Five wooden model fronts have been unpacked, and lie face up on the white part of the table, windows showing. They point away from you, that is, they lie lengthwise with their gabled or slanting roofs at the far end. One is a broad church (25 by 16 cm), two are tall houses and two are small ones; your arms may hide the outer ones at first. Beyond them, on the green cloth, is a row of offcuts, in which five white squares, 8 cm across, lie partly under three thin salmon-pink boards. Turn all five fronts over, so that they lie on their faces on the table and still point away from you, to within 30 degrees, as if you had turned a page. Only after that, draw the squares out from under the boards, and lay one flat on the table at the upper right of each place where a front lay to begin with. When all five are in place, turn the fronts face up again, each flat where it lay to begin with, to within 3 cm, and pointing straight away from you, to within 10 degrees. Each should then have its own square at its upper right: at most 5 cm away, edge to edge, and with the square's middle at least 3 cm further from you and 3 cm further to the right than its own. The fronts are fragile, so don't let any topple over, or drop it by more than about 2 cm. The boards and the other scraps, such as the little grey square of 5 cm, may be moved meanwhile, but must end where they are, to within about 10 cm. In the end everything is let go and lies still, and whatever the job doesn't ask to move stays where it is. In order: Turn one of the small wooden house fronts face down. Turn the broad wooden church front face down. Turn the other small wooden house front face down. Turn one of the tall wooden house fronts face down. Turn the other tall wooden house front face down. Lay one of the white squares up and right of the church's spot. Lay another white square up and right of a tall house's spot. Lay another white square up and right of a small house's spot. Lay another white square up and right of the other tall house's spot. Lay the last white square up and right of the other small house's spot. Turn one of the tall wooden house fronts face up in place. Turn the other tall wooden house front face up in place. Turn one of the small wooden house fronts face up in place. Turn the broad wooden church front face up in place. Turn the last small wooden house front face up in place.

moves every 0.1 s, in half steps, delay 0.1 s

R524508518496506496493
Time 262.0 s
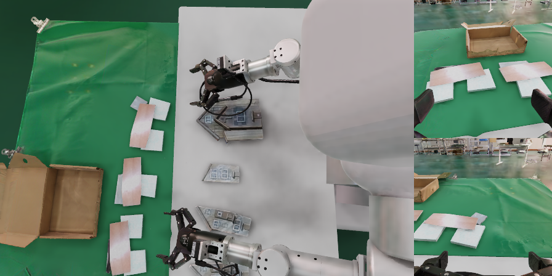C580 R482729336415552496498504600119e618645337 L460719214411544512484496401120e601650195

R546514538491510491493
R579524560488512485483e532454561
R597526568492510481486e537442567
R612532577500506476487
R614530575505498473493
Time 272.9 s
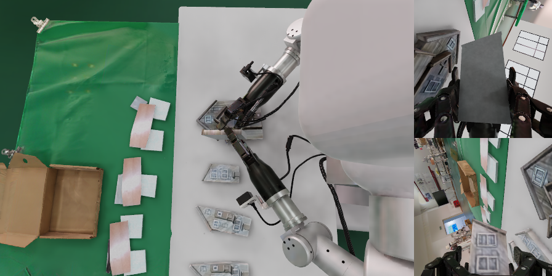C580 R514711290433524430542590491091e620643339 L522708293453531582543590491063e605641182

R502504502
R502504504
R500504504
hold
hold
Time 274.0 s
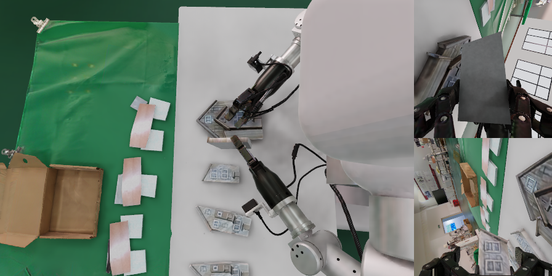C580 R522710299434527430540592497084e623640342 L527712286454541579536590475063e608635177

R551550585544480516460 L539552464450514523490
R545554588548478517460 L542548458450516523490
R541548590546478519460 L546542455452516523490
R541548586544480516461 L547538451452518525490e522476498
R541550584544480514474 L549534449452518525490
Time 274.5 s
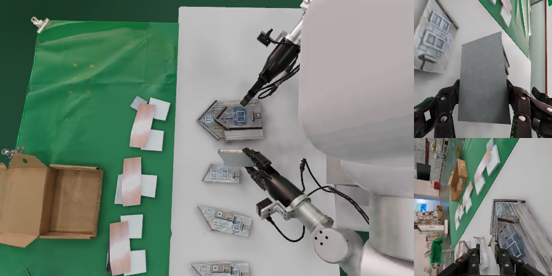C580 R536724324441546434519587545009e622636351 L537727272451564558506569428063e611628173

R538552573539484510491 L548528443452518523490
R535552563533488507500 L550526439452518521490
R529546545525490506500 L552524438452522521490
R520542536520494502500 L556524436454526521490
R508522519510498501500 L554528436458526518490
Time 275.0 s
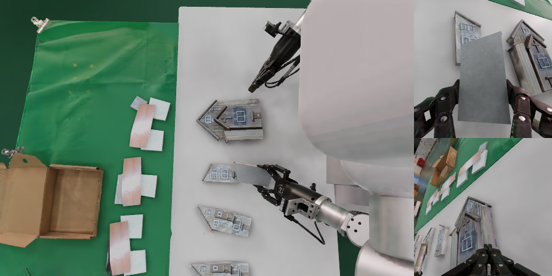C580 R544735337445559442506573568000e622635354 L547733258444573539479534408063e618623176

R500504504 L552532438461524514490
L545536447469520511490
L540538456475518509490
L525538471484512504490
L512532483492506503490
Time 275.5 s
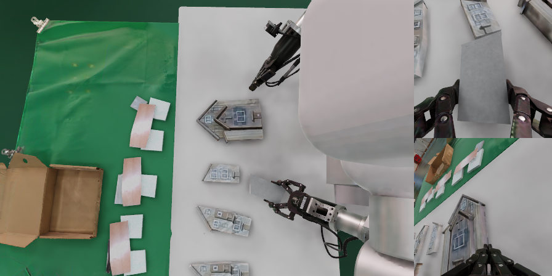C580 R545737339445561443506571570000e621635353 L559742244442577528459502409063e620621176

L501516494
L500506498
hold
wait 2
L498502500
L498504500
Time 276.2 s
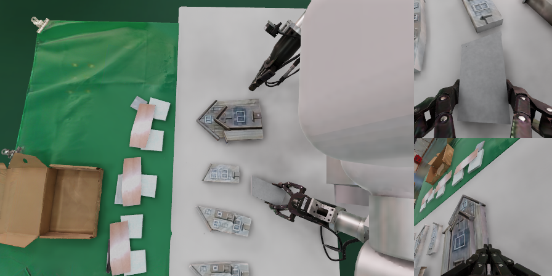C580 R544737339445561443506571570000e621635353 L559744243442576528458500409063e619623177

L500506500
L500506500
L500506500
L498506502
L500506502
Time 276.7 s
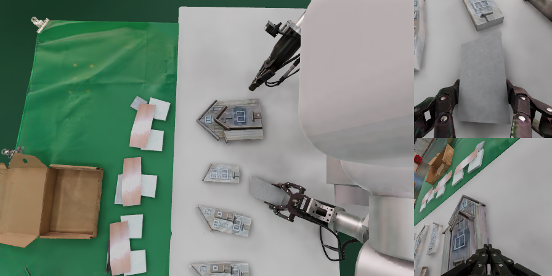C580 R545737339445561443506571570000e621635353 L559746243442576528457500409063e618624177

L500506502
L500506500
L500506500
L500500500
hold
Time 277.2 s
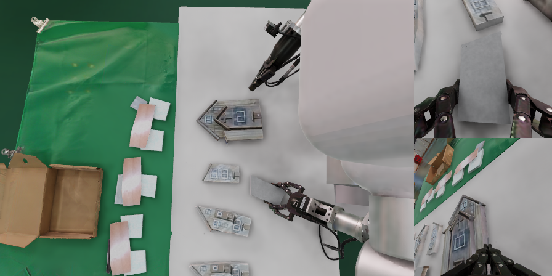C580 R545737339445561443506571570000e621635353 L559746243441576528457500410063e618624178

hold
hold
hold
R499520494 L500500500500500500525
R501538488 L500500500500500500524
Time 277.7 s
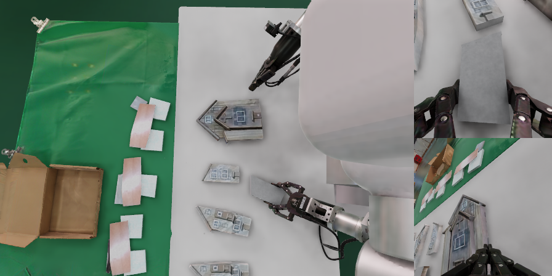C580 R544737339444561443506571570000e621636353 L559746243441576528457500410064e618624178

R500538476 L500500500500500500520
R499532470 L500500500500500500507
R498518462 L492472503502498500500
R498506458 L485444508502496500500
R499500454 L441448528510488499505
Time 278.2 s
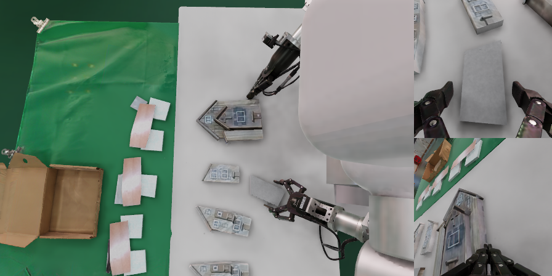C580 R543744332444560443506571570000e619640349 L558743243441576527458500409086e619624178

R503500451 L400466546518480496505
R501500452 L370472564518486502509
R501500454 L363476574519494508506
R502498458 L368482586515506511508
R502498460 L375488595509518513506
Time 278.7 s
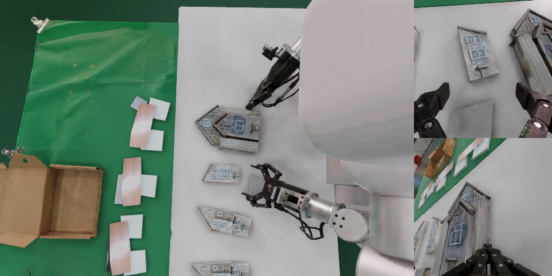C580 R542744321444560443506571570000e623639344 L534737258440573533466514407095e618630185

R505484487496498500516 L391490610503526514505
R509470511490498501516 L403496616497530512500
R510464535490500499532 L425498628493532507500
R508462539490500499524 L439500631486534503500
R507464533490500501527 L466492624482532500500
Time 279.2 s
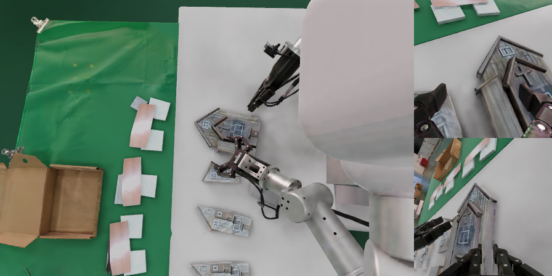C580 R543738321444556439505576564025e624638345 L512738287446571545444510418100e590652189

R507472529492500501517 L485488608480526498500
R504486518496500500510 L503484586483520496500
R501498510 L506482564486516497500
L503490530492510499500
L499496510
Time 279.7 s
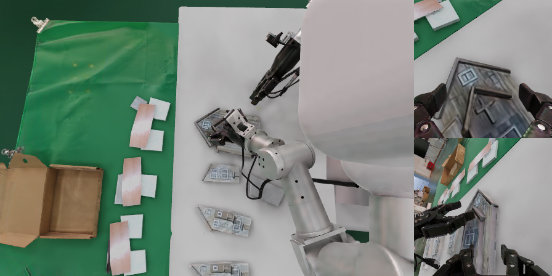C580 R545733325444552436505580560047e622637350 L511735310458579544429501430100e570660207

L496504496e509500505
Le511500505
hold
hold
hold
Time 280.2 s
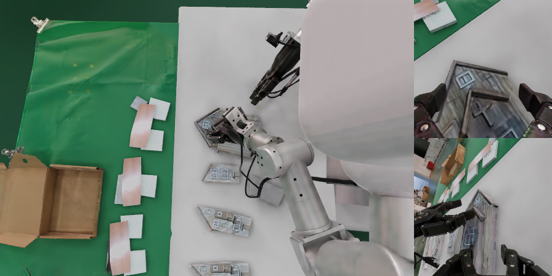C580 R545733325444552436505579560047e622637350 L511735310458580544429501430100e570661208

L506516499498504500500
L512532503498508500500
L514534503500508500500
L512530501500508500500
L508516499500504500460
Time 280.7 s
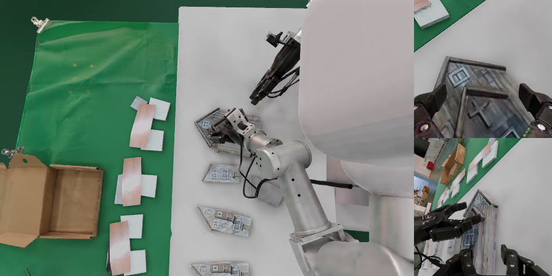C580 R545733326444552436505579561047e622637350 L513740310460579546425500433100e570660207

L502506500500502500460
L500500502500500500460
L500500500500500500479
L500500500500500500484
L500500500500500500484
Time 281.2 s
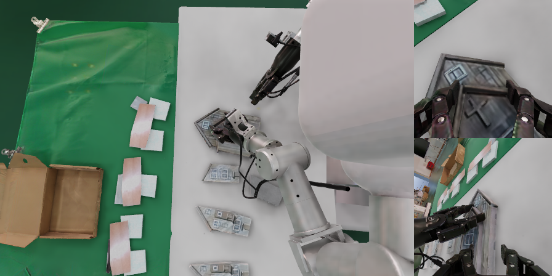C580 R545733326444552436505579561047e622637350 L514741310461580546425501434069e570660205

L500500500500500500484
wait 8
L499490494508498501490
L497480490516498500490
L496466484526496501490
L492454481534494503490
L495454474538494500490
L495454470538494502490
